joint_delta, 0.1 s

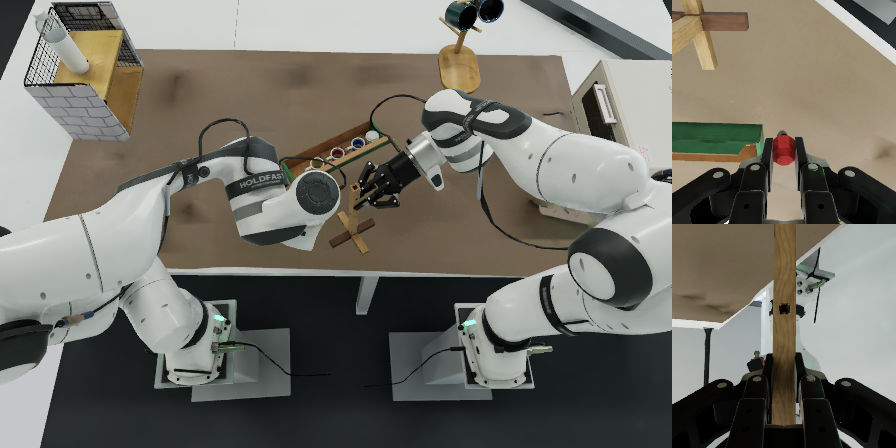R joints 19 -15 8 -148 72 104 48, 246 -24 190, -44 80 -41, -87 -49 0, 18. L joints -56 -35 -15 -148 16 114 77, 216 112 196, 34 18 -92, -52 85 -3, 20. Camera -203 21 1079, 40 0 -92, 1 -100 0

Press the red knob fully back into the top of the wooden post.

R501499502498495503501482 L494539509638471395547481
